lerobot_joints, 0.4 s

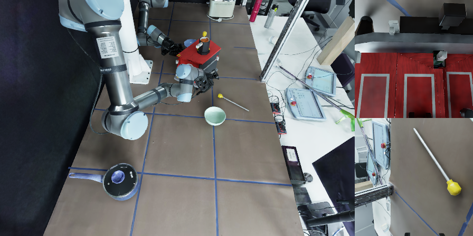R joints 38 -74 93 -25 85 141, 586 -221 173, 66 46 -59, -62 -9 -78, 39. L joints -4 -119 -86 -174 -39 158, 372 20 162, 80 -54 -26, 56 83 0, 17. Camera 404 -1125 1024, -3 57 -82, 100 7 1
{"right_j1.pos": 38.1, "right_j2.pos": -74.2, "right_j3.pos": 93.1, "right_j4.pos": -24.7, "right_j5.pos": 85.5, "right_j6.pos": 141.2, "right_grip.pos": 45, "left_j1.pos": -3.8, "left_j2.pos": -119.0, "left_j3.pos": -85.8, "left_j4.pos": -174.0, "left_j5.pos": -39.1, "left_j6.pos": 157.7, "left_grip.pos": 19}

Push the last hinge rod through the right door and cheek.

{"right_j1.pos": 38.2, "right_j2.pos": -74.2, "right_j3.pos": 93.1, "right_j4.pos": -24.7, "right_j5.pos": 85.5, "right_j6.pos": 141.2, "right_grip.pos": 44, "left_j1.pos": -4.2, "left_j2.pos": -119.5, "left_j3.pos": -85.0, "left_j4.pos": -174.4, "left_j5.pos": -39.9, "left_j6.pos": 157.6, "left_grip.pos": 0}
